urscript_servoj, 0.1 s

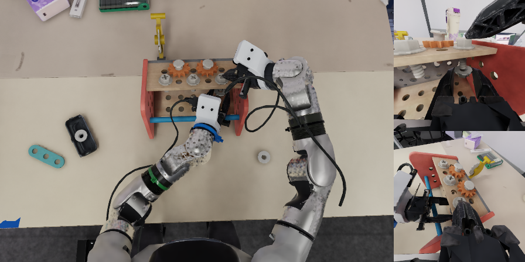R joints -83 -46 49 46 36 25 68, 416 -87 172, 29 74 -60, 93 -36 0, 0. L joints -48 4 -39 7 -44 26 40, 397 -76 113, 91 -34 -24, -32 -94 12, 32. Camera 103 -6 847, 26 -1 -97, -2 -100 1
servoj([-1.4441, -0.8077, 0.8596, 0.7991, 0.6287, 0.4353, 1.1849]) # right
rq_move(255) # right
servoj([-0.8352, 0.0674, -0.6720, 0.1157, -0.7614, 0.4461, 0.6925]) # left
rq_move(155) # left

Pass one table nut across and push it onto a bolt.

servoj([-1.4433, -0.8068, 0.8587, 0.8000, 0.6287, 0.4344, 1.1843]) # right
servoj([-0.8387, 0.0711, -0.6676, 0.1079, -0.7669, 0.4550, 0.6958]) # left
rq_move(255) # left
